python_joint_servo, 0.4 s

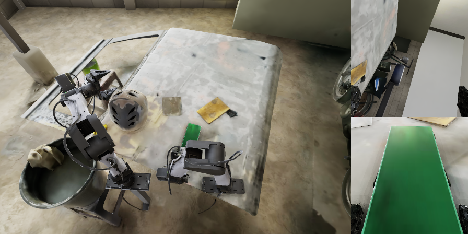R joints 85 109 37 -35 64 110, 168 -53 14, 88 -22 -41, -25 -97 -1, 94. L joints 38 93 75 -27 79 -59, 385 324 292, 71 -69 -14, 26 7 96, 94. Camera -192 -3 935, 52 2 -85, 5 -100 1
right.servo_j([1.489, 1.911, 0.641, -0.615, 1.109, 1.929])
right.gripper.move(0.094)
left.servo_j([0.671, 1.623, 1.313, -0.473, 1.371, -1.026])
left.gripper.move(0.094)

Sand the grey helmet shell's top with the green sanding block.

right.servo_j([1.489, 1.913, 0.641, -0.609, 1.109, 1.924])
right.gripper.move(0.091)
